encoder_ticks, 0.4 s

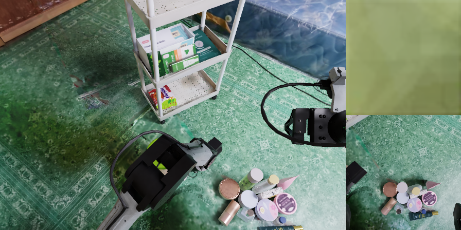R joints -14 78 99 -83 -6 -10, 281 -280 506, 49 -1 -87, -3 -100 -1, 98. L joints -45 145 91 -46 -29 -107, 335 16 84, 23 46 -86, 86 -50 -4, 66. Camera 56 13 907, 53 1 -85, 2 -100 0
1891,2932,3177,1105,1976,1929,98,1538,3698,3084,1521,1714,836,66

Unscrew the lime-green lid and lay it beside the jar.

1891,2932,3177,1105,1976,1929,98,1619,3626,2979,1616,1686,938,65
